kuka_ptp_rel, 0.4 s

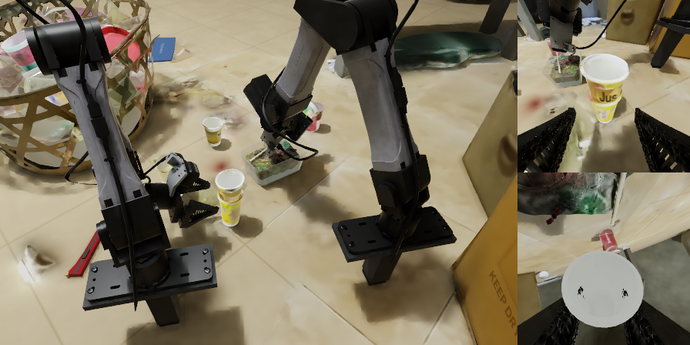R joints 27 123 53 11 53 -103, 416 -163 142, 64 -58 -50, 76 54 36, 46. L joints 15 129 33 -10 67 107, 213 111 101, 13 -93 -36, -99 -14 1, 82. Camera -331 102 679, 71 -14 -69, -20 -98 0

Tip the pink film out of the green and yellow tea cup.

R: PTP_REL {A1 -1.23, A2 -2.27, A3 -1.10, A4 -1.34, A5 -4.31, A6 3.73}
R: GRIP(44.7)
L: PTP_REL {A1 -0.09, A2 -0.03, A3 -0.16, A4 0.39, A5 0.03, A6 -0.25}
L: GRIP(80.6)
